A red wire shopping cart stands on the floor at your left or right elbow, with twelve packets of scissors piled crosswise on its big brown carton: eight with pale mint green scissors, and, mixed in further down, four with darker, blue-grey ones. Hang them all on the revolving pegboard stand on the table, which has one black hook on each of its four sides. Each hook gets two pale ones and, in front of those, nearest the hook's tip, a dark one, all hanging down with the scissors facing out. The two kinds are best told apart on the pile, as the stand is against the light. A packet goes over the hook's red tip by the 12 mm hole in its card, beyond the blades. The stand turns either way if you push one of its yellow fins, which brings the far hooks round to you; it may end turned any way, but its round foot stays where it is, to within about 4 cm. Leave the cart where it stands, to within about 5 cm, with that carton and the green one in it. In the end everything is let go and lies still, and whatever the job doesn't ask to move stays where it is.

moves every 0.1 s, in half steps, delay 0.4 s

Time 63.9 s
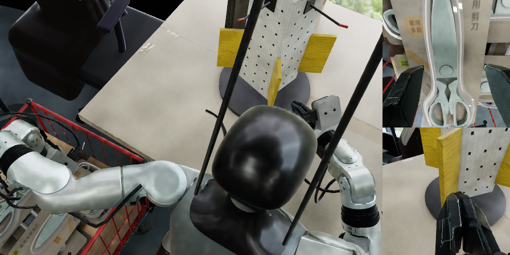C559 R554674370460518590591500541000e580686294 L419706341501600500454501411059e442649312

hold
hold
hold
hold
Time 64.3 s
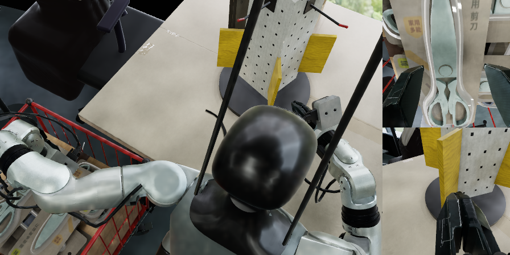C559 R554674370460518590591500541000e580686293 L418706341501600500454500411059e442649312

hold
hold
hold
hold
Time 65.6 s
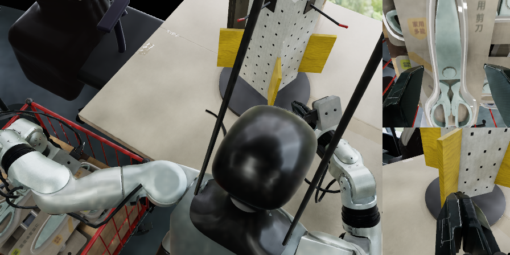C559 R554674370460518590591500541000e580686293 L419707342500600499455500411059e442649311

L504514502
L500516500
L501516502
L500514500
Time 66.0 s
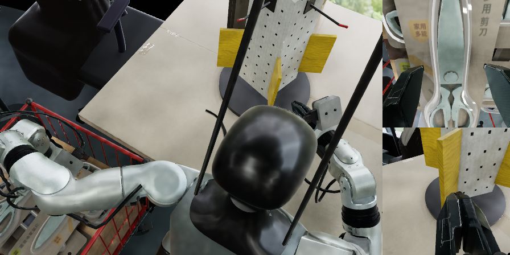C559 R554674370460518590591500541000e580686293 L420709343501600499457500410059e442650311

L500514500
L500512500
L500512500
L499512498
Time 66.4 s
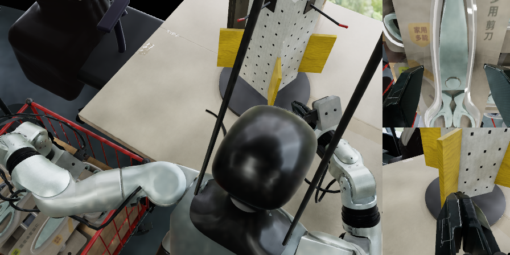C559 R554674370460518590591500541000e580686293 L420712343501600499457500410059e442652311

L500500500500500500500
hold
hold
hold
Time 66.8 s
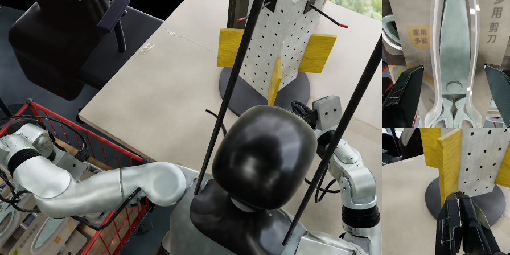C559 R554674370460518590591500541000e580686293 L421713343501600500456500410059e442653311

L500500500500500500460
L499500498500500500460
L499500498500500500460
L500500500500500500463
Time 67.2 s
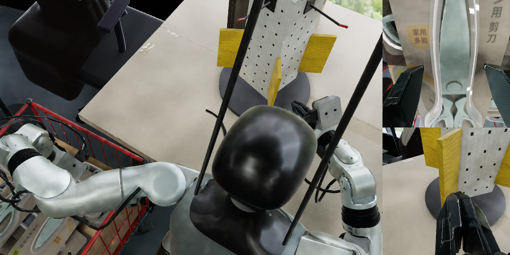C559 R554674370460518590591500541000e580686293 L420713343501600500456500410059e442653311

L500500500500498500463
L500500500500498500463
L500476500
L499452498
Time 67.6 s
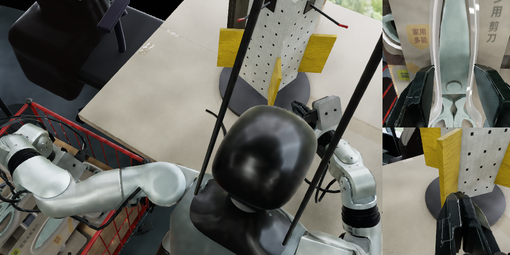C559 R554674370460518590591500541000e580686293 L420712343501600500456500410037e442653311

L503456505
L509476518507504496490
L508494514505502497490
L505496509
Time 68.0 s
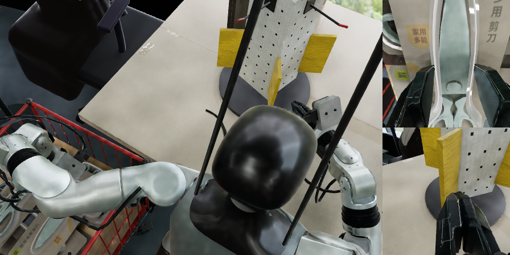C559 R554674370460518590591500541000e580686293 L419708341499600497458497409037e442651311

L502496508
L501496506
L500498504
hold
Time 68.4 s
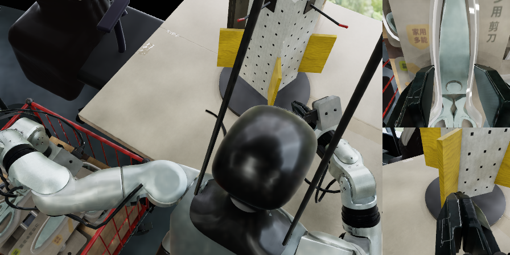C559 R554674370460518590591500541000e580686293 L420707342500600498457498410037e442649311

hold
hold
L518484517513500494490
L534470533523500488490
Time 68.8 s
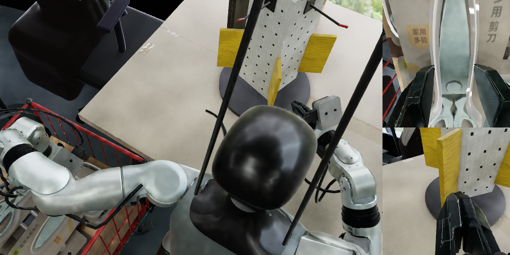C559 R554674370460518590591500541000e580686293 L420706343501600500457500410037e442648310

L559454562539500479490
L575446585547500474490
L594436600553496468490
L607430606554496462490
L616424605552494454490
L621420602549494449490
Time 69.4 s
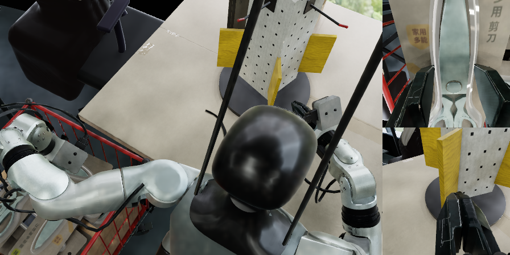C559 R554674370460518590591500541000e580686293 L430699353512597521459524412037e443647307

L626418594544492442490
L630416587539492437490
L636422574529490428490
L640428564521490419490
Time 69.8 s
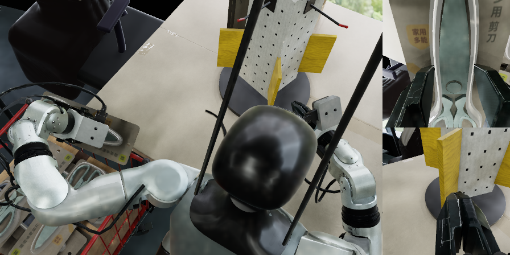C559 R554674370460518590591500541000e580686293 L446689369531584545470553421037e443647306

L637444548506488414490
L631456535496488413490
L626464522483486414490
L625464513478488415490e501534539
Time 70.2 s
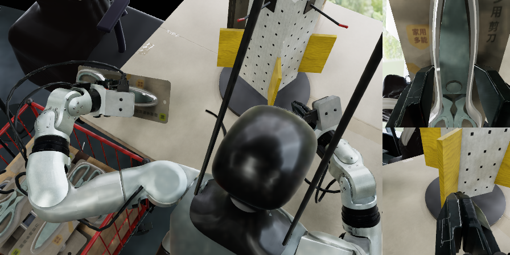C559 R554674370460518590591500541000e580686293 L469676383556556561501573432037e442650309

L622460500471490417490e504532545
L618456494464492419490
L607458484462496430490
L595456479464496438490
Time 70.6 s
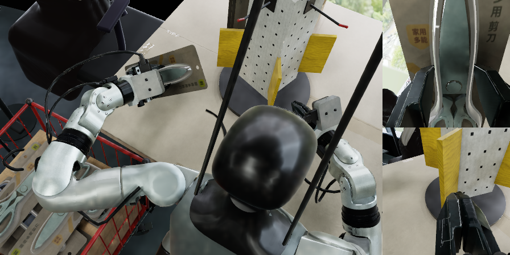C559 R554674370460518590591500541000e580686293 L492669388572527564541558430037e442653315

L573460477471496452490
L558464476474498462490
L533476485486500478490
L516482492495502489490
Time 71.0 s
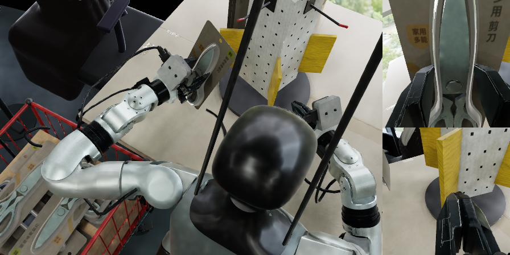C559 R554674370460518590591500541000e580686293 L511662387575508565563520425037e443656323

L505486497504500495490
L505484497507502496490
L505484497507502496490
L507484496507502496490
